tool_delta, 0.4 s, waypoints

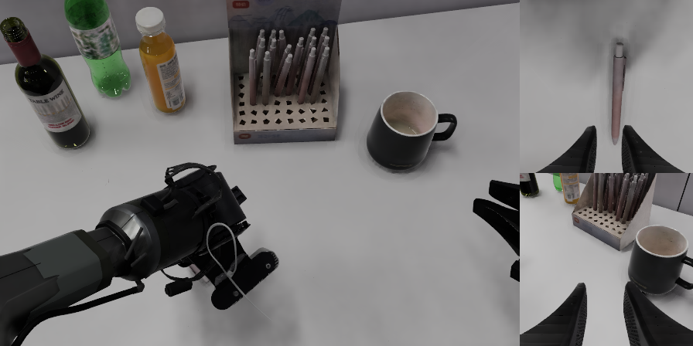R 264 528 268, -66 36 66, 70 1 71, 25. L -90 618 259, -20 94 28, -76 3 -65, 17. Camera 697, 0 87 50, 100 0 0

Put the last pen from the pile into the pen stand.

R500500500500500500499 L501507504497499501499
